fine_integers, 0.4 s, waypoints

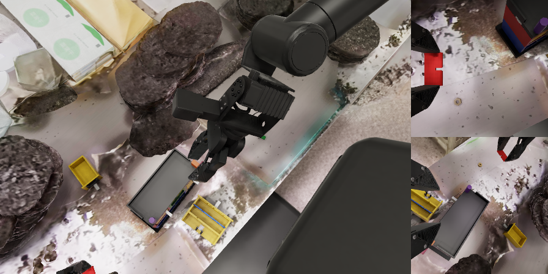R 302 -25 287, 13 53 -84, 70 -65 -30, 49. L 309 326 165, 12 -10 -99, -89 43 -15, 51. Camera 178 68 946, 22 -23 -95, -72 -69 0
30216,-2524,28700,-24520,-9520,-4551,4886,30939,32602,16548,-16367,26168,-2283,5063

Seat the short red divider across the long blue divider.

30207,-2525,28686,-24511,-9532,-4537,5017,31040,28084,24516,-11850,27120,-4232,912
